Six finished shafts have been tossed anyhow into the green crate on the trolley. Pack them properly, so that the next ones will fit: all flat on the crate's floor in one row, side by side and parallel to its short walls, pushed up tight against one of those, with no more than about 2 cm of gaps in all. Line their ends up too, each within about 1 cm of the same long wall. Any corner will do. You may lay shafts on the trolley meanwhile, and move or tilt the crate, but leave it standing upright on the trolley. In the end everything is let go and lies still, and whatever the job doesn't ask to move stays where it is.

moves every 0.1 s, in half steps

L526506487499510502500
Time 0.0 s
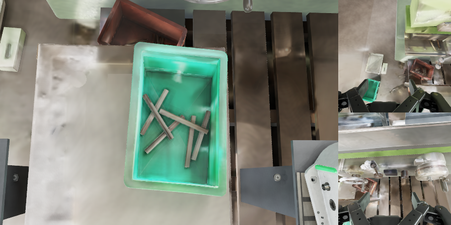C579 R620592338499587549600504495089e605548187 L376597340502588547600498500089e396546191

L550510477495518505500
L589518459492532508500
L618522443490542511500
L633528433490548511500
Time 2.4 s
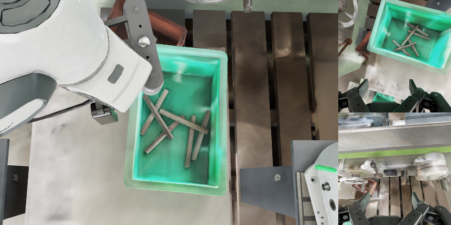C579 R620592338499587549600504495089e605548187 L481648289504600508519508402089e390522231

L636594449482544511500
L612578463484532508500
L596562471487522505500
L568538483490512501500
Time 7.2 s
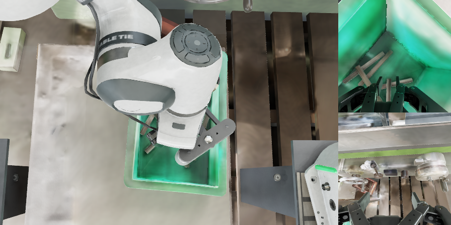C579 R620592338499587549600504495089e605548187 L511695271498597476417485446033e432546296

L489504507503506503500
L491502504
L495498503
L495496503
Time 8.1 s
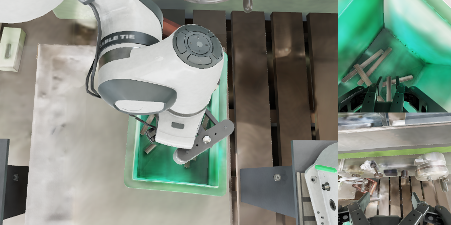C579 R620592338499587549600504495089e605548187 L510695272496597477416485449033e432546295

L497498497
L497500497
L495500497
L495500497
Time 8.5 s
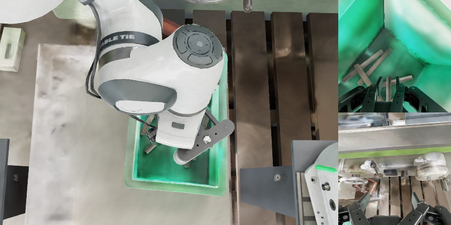C579 R620592338499587549600504495089e605548187 L510695272496597477416484448033e432546295

hold
hold
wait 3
L504512501
L506520500
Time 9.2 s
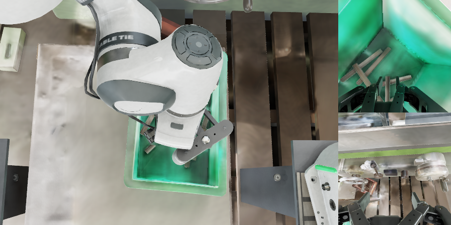C579 R620592338499587549600504495089e605548187 L510695272496597477416484448033e432545295

L506522500
L510526498
L512528497
L514528497
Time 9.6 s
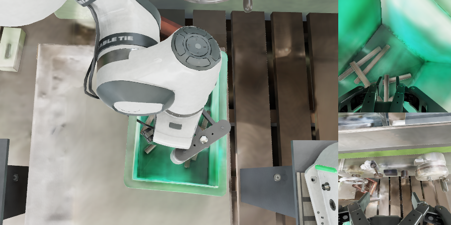C579 R620592338499587549600504495089e605548187 L508696273494597478416484448033e433546294

L515530496
L517530496
L514528497
L512528497
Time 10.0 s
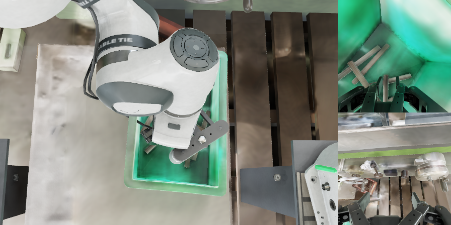C579 R620592338499587549600504495089e605548187 L508698273494597478416483448033e434546294

L514524498
L514522498
L515518496
L515518496
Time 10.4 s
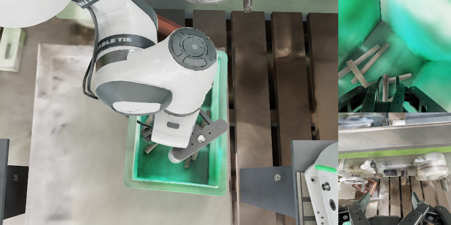C579 R620592338499587549600504495089e605548187 L508699273494597478417483448033e434547295

L515518496
L514516497
L512514497
L510508499
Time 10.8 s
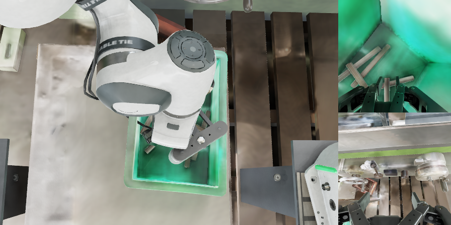C579 R620592338499587549600504495089e605548187 L509701272496597477416484449033e435549296

L506502500
hold
L500496502
L498496500
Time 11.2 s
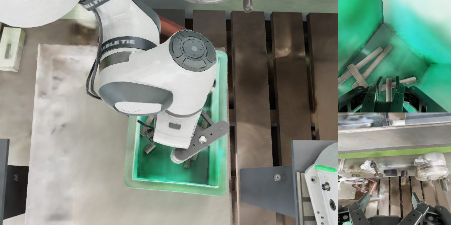C579 R620592338499587549600504495089e605548187 L510702272496597477415485449033e435550297

L496496501
L496496499
L496496501
L496496501
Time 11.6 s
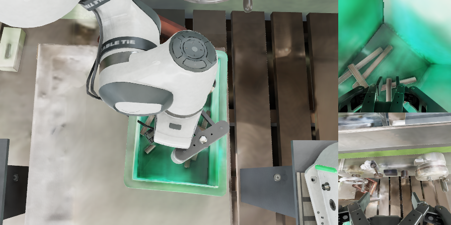C579 R620592338499587549600504495089e605548187 L510702272496597477416484448033e435550297

L496496501
L496496501
L496496501500500502466
L494494501500500502466
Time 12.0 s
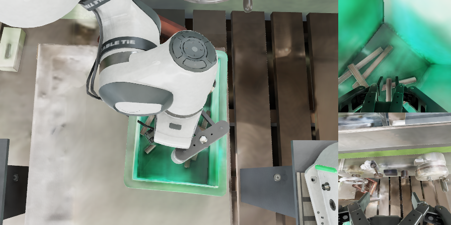C579 R620592338499587549600504495089e605548187 L510702272496597477416484448031e435550297

L495488503500500502469
L493482504500500502478
L497472503500500502487
L500466500499500502488
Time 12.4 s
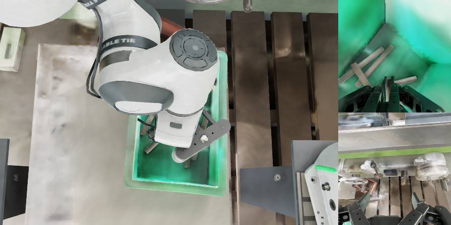C579 R620592338499587549600504495089e605548187 L510701273497597478416485448012e435549296

L505446488502496501488
L511430477504492501490
L514408459508488498490
L515392445514486497490
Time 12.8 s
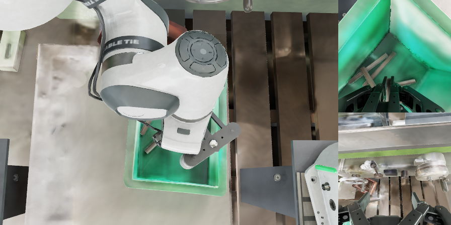C579 R620592338499587549600504495089e605548187 L515692270500598481417489445012e433544291

L511382439515484496490
L508378436520482497490
L503384439520478497490
L500394442520474497490
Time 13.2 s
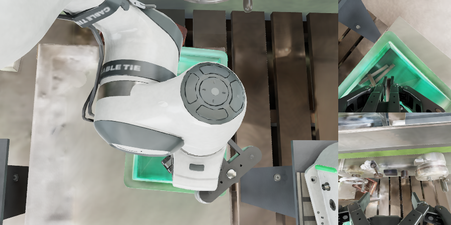C579 R620592338499587549600504495089e605548187 L519676260505599489422497437012e428533278

L494414444518466497490
L491432442516460498490
L490444438515456500490
L490450437512454499490
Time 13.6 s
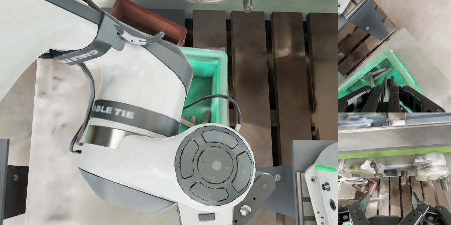C579 R620592338499587549600504495089e605548187 L520666250508600499435505424012e423527265

L496464435512454499490
L500476436512454499490
L505502439512454499490
L511522439510454499490
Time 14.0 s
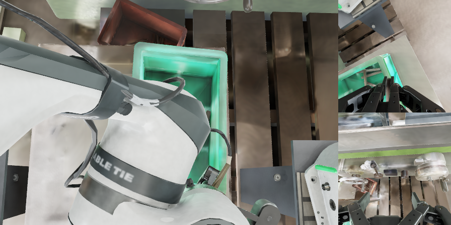C579 R620592338499587549600504495089e605548187 L519662240510599506452510413012e422525259

L512536441508452498490
L511546439506452499490
L510570444501460498490
L510586450500468498490
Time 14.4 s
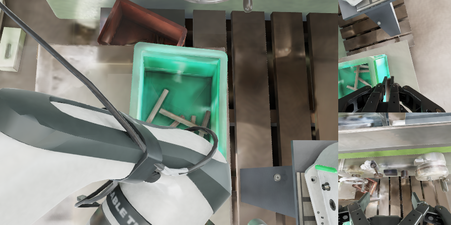C579 R620592338499587549600504495089e605548187 L519666231511598514474517405012e426527256

L509584465498476499490
L512592468498482499490
L517598469495486495490
L518598466494488493490
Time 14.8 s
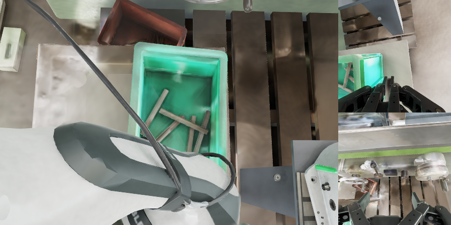C579 R620592338499587549600504495089e605548187 L518678227512598518486519403012e435533255

L515594469493490496490
L514586476493490496490
L516572481493492496490
L517562485493494496490
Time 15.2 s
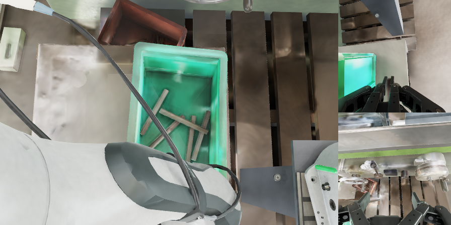C579 R620592338499587549600504495089e605548187 L518687225514597518491519402012e442537254

L515552486493496498490
L512544489493498498490
L508540490494498500490
L506538490494498500490
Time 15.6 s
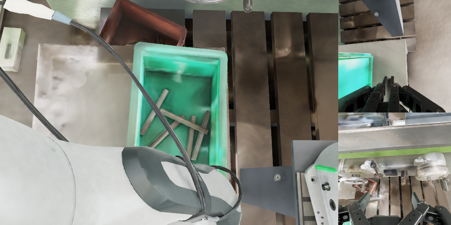C579 R620592338499587549600504495089e605548187 L519692224515597517493518402012e445540254

L504536491494498500490
L502538491494500500490
L504532491
L504528491
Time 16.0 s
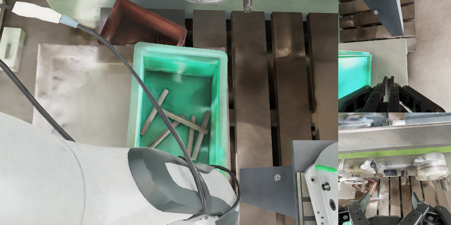C579 R620592338499587549600504495089e605548187 L518695225515597517494518402012e446541254

L506522490
L508520490
L508518490
L508518490
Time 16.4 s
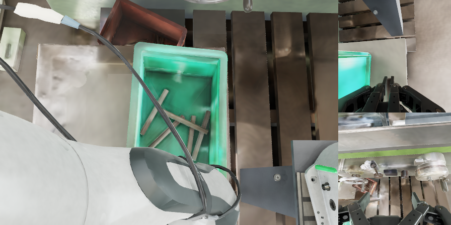C579 R620592338499587549600504495089e605548187 L518695224515598516494517402012e447542254

L506518492
L505514495
L503508497
hold
